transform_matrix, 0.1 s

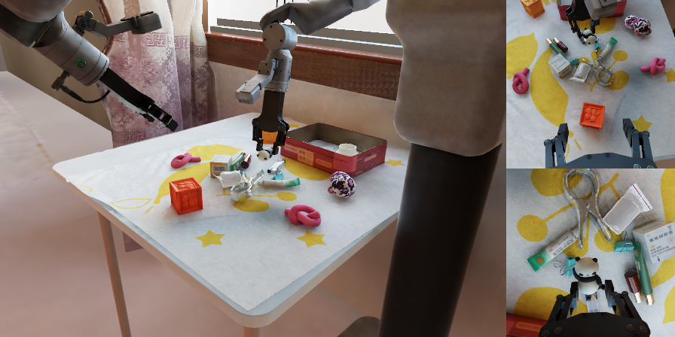R 390 51 76, -3 18 -98, 94 34 3, 36. L 383 327 199, 1 -71 -71, -100 -2 1, 72. Camera -225 623 384, 70 -60 -40, -65 -76 0
right matrix: -0.335 0.941 -0.034 0.390 0.924 0.336 0.185 0.051 0.185 0.031 -0.982 0.076; gripper: 0.036
left matrix: 0.017 -1.000 0.006 0.383 -0.707 -0.017 -0.707 0.327 0.707 0.007 -0.707 0.199; gripper: 0.072

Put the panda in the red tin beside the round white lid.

right matrix: -0.477 0.879 -0.020 0.399 0.866 0.473 0.164 0.031 0.154 0.061 -0.986 0.093; gripper: 0.025
left matrix: 0.017 -1.000 0.007 0.383 -0.707 -0.017 -0.707 0.327 0.707 0.007 -0.707 0.199
